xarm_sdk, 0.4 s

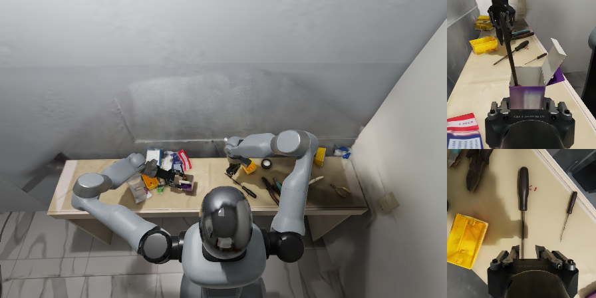R 447 -75 66, -2 0 -100, -73 68 1, 31. L 416 184 53, -13 -84 -53, -99 16 0, 58. Camera -190 24 1324, 54 -4 -84, -4 -100 2
right.set_servo_cartesian([447.2, -75.1, 66.3, 179.2, -0.6, -133.1])
right.set_gripper_position(261)
left.set_servo_cartesian([415.7, 183.6, 53.2, -179.6, -58.0, -99.5])
left.set_gripper_position(482)

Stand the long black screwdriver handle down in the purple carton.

right.set_servo_cartesian([451.5, -77.3, 66.0, 180.4, -1.4, -133.2])
right.set_gripper_position(266)
left.set_gripper_position(403)
